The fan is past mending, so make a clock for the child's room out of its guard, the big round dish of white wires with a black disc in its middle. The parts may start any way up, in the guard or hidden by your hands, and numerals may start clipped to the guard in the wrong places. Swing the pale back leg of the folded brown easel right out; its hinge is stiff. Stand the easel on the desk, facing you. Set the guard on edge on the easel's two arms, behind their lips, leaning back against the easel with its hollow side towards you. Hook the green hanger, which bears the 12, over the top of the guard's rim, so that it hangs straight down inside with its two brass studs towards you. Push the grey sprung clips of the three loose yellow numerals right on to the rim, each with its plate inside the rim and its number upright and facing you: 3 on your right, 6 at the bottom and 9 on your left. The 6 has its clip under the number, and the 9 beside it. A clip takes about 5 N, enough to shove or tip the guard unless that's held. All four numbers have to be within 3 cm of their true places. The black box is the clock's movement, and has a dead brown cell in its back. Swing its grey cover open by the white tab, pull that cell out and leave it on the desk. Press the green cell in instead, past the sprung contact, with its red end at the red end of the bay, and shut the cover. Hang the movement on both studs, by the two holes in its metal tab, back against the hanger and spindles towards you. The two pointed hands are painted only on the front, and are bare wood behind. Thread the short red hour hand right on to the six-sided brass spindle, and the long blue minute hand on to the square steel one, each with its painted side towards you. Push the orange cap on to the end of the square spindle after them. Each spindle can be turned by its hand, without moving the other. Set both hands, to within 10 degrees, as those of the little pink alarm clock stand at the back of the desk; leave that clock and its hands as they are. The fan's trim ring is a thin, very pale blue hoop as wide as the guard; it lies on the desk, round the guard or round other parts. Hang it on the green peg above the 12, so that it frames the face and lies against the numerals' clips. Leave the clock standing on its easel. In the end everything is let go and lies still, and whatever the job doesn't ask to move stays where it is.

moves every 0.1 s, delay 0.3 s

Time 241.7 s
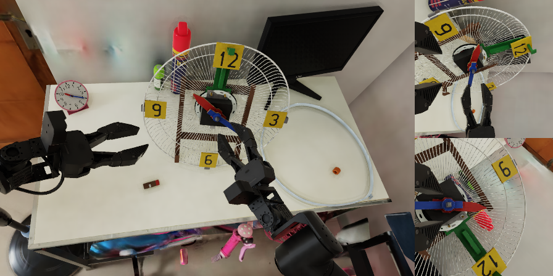C561 R539668347463519591558428538043e616660221 L482656331580536548552500414045e380637232

R522506500497505503500
R522506500497505503500
R529509500495508506500
R536512501493510506500
R535512501493509506500
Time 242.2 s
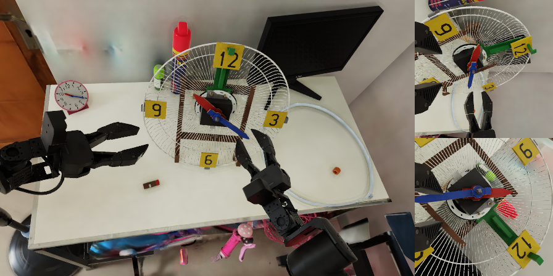C561 R553672347472524593568436537043e616659214 L482656331580536548552500414045e380637232

R535510501494509506500
R535511501494509506500
R535512500494510506500
R535512500494510507500
R531510500495509506500
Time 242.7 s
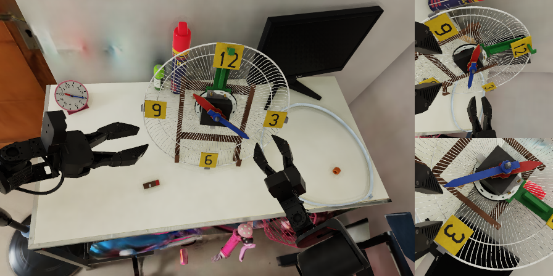C561 R570679347485534593580449532043e613662208 L482656331580536548552500414045e380637232

R532509501494510506500e496504501
R533510501493510507500e496505504
R529506502496509505500
R529507501495510506500
R532511500493511508500
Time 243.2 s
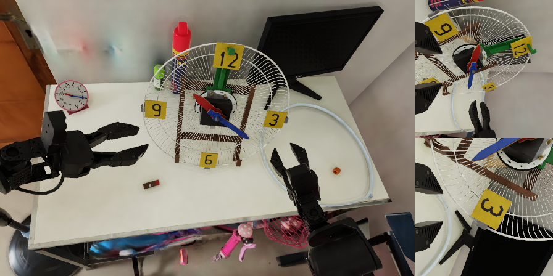C561 R587687346496545589590463523043e609665207 L482656331580536548552500414045e380637232

R527505502496509506500
R527506502496509506500
R531510501493511507500
R524504502496509505500
R522502503496510506500
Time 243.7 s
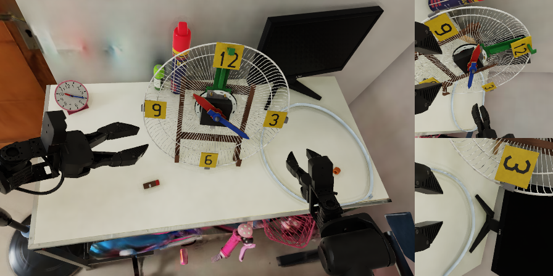C561 R600693346505554584596475511043e605669211 L482656331580536548552500414045e380637232

R528510501493512508500
R533507504493514508500e493505532
R532507504492515508500
R530506504492515509500
R527504505493514509500
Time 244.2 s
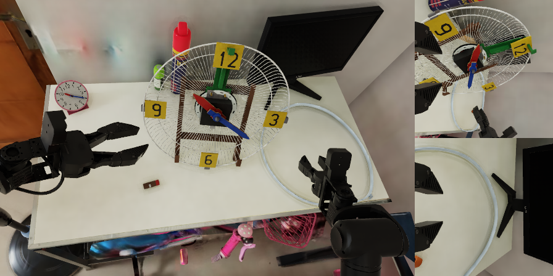C561 R615699345514567573599487493043e601673222 L482656331580536548552500414045e380637232

R525504505493514509500e501492538
R524504505492515508500
R527505503491515507500
R525505504491515508500
R523506503491515507500
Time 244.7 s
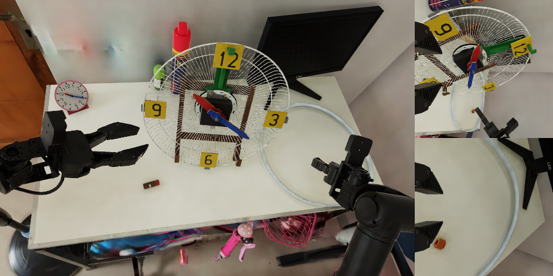C561 R628704345520580556595498469043e598671241 L482656331580536548552500414045e380637232

R521505503491514507500
R511502503495508505500e508484517
R510500503495507504500
R514504500493509504500
R510503503494509505500
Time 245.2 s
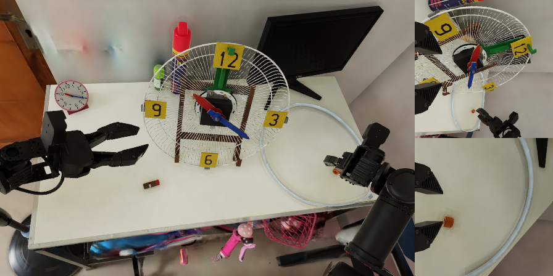C561 R638708346521590538586502448043e602662255 L482656331580536548552500414045e380637232

R507499503497505502500e513486503
R506499502498504502500e516486498
R512504496495505500500
R509504498495505502500
R507500501497505502500
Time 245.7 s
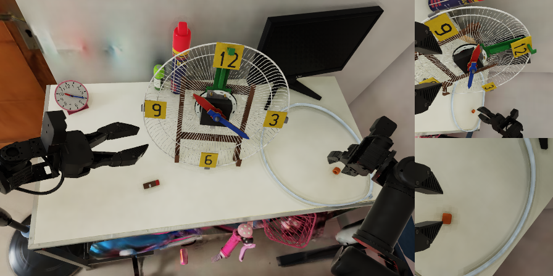C561 R642709346519594528579502439043e606655261 L482656331580536548552500414045e380637232

R509499501497506502500e510484504
R508501500497505502500e511483503
R509500497497503499500
R502499500
R501499502
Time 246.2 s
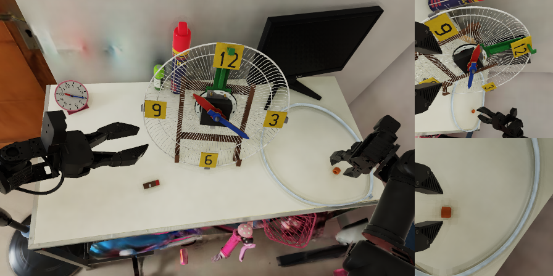C561 R646711345517597519574500433043e609649263 L482656331580536548552500414045e380637232

hold
hold
R502499500
R502499500
hold
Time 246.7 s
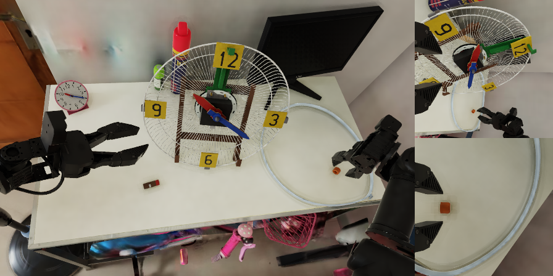C561 R646711345518597518573499432043e610647264 L482656331580536548552500414045e380637232

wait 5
R502509502
R503517503
R503518501
R503514501
R503511501
R502509501500501500500
R501507501
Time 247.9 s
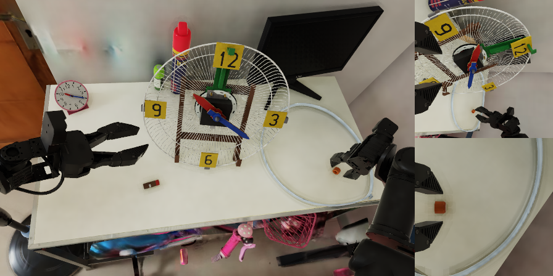C561 R647717346518597519573500432043e610647264 L482656331580536548552500414045e380637232

R501506501e504495500
R501507501e504494501
R503508499
R501508500
R500504501
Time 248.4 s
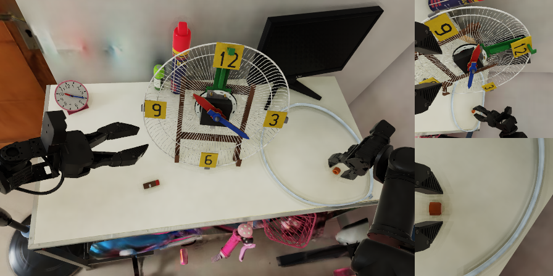C561 R648721347518597519573500431043e611646264 L482656331580536548552500414045e380637232

R500502500499500500460
R500501500500500500460
R500500500500500500466
R500500500500500500479
R500500500500500500479
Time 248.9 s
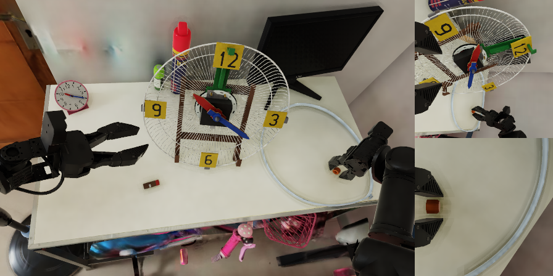C561 R649723347518597518573500431021e611645265 L482656331580536548552500414045e380637232

R500500500500500500479
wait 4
R499494500500492500490
R499488500500484500490
R502490499499482499490
R501495499499482499490
R500498498499481499490
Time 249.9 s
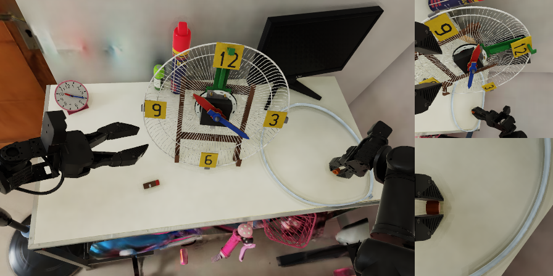C561 R648721347515597521580501440021e613643264 L482656331580536548552500414045e380637232

R501498498499481499490
R501499497499481499490
R501499497499482499490
R502500497499482498490
R501500498500481498490e511485493
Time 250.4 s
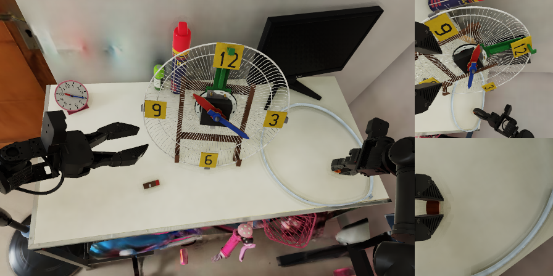C561 R646720347506597525595502470021e618635262 L482656331580536548552500414045e380637232

R500500498500481499490e510485493
R502500496499482499490
R501501497499482499490
R500501498499481499490
R500501498499481499490
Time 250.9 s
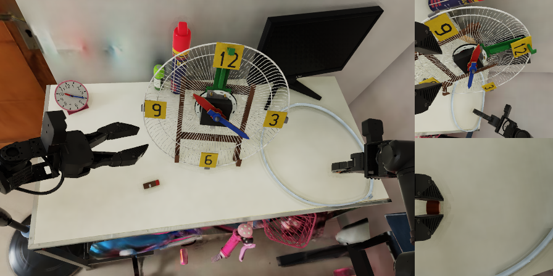C561 R646719347498597526600501502021e623629259 L482656331580536548552500414045e380637232

R499500498500482499490
R499500498500482499490
R500501496499482499490
R500503496499482500490
R501502498499482500490
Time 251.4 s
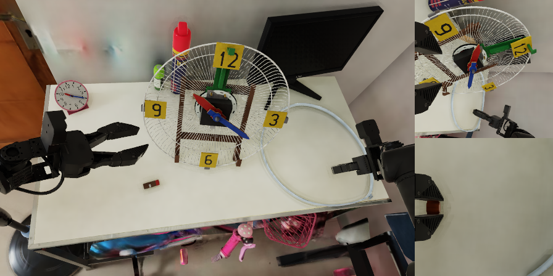C561 R645719347490597524593500536021e625627257 L482656331580536548552500414045e380637232

R502502498499482499490
R499503499500482500490
R498503498500482500490
R500503497499483500490
R499503499499483500490
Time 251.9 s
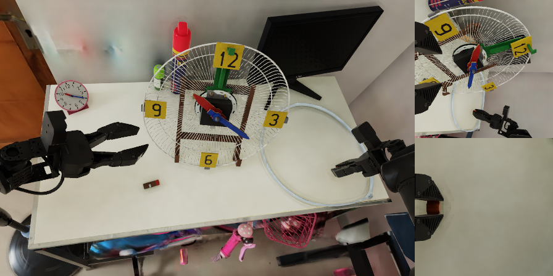C561 R644719346483597519576501565021e625627257 L482656331580536548552500414045e380637232

R499504500500483500490
R499506500500486501490
R500509499500489501490
R499506500500495500490
R500502500
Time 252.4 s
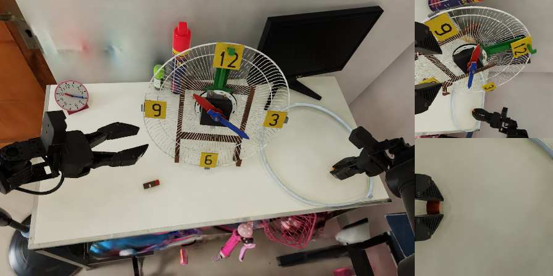C561 R644721345478597512552501586021e622630260 L482656331580536548552500414045e380637232

R500500500500500500517
R500501500500500500517
R500501500500500500515
R500501500500500500507
hold
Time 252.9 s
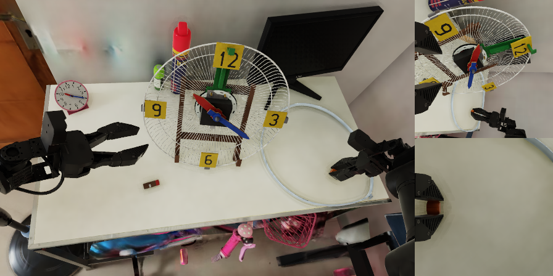C561 R644722345477597511548501588031e619632263 L482656331580536548552500414045e380637232

hold
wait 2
R499500500496500493500
R499499500493500487500
R495496503492498485500
R497497502492499484500
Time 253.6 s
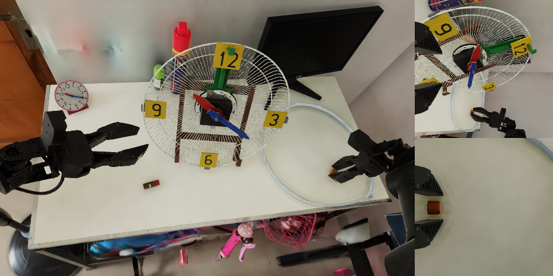C561 R645723344482598509549501587037e619632264 L482656331580536548552500414045e380637232

R494497503492499485500
R493498502492499486500
R494498503492499485500
R494498503492499485500
R493498504492499485500
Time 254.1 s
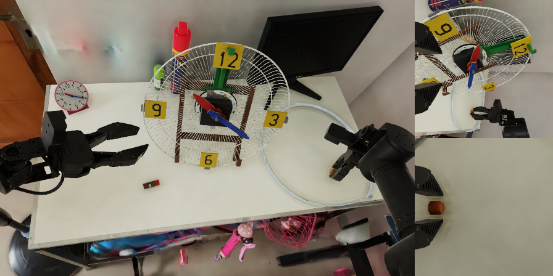C561 R644722344510599493549501587037e616631267 L482656331580536548552500414045e380637232

R496498503492500485500
R496498502492500485500
R497498502492500484500
R497499502495500490500
R497499501498500497500
